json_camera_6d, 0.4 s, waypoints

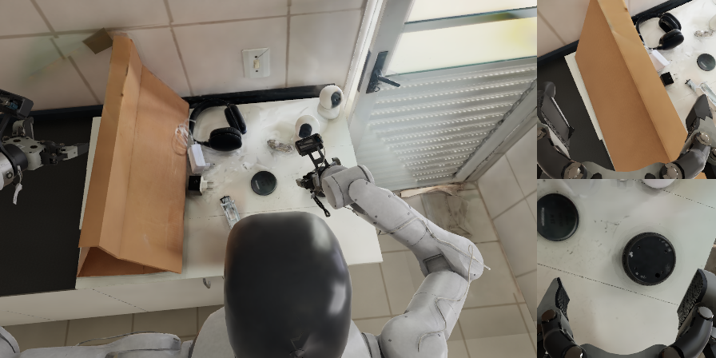R 138 -15 1085, -18 -14 97, 92 -38 11, 117. L -443 -91 807, 30 -45 84, 94 31 -17, 121. Camera 1107, -2 -44 -90
{"right": {"position": [0.138, -0.015, 1.085], "rotation": [-0.358, -0.913, -0.194, 0.917, -0.383, 0.113], "gripper": 0.117}, "left": {"position": [-0.443, -0.091, 0.807], "rotation": [0.183, -0.838, -0.515, 0.937, 0.306, -0.166], "gripper": 0.121}}

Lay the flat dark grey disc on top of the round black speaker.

{"right": {"position": [-0.005, -0.009, 1.170], "rotation": [-0.566, -0.820, 0.089, 0.811, -0.535, 0.237], "gripper": 0.116}, "left": {"position": [-0.443, -0.091, 0.807], "rotation": [0.183, -0.838, -0.515, 0.937, 0.306, -0.166], "gripper": 0.121}}
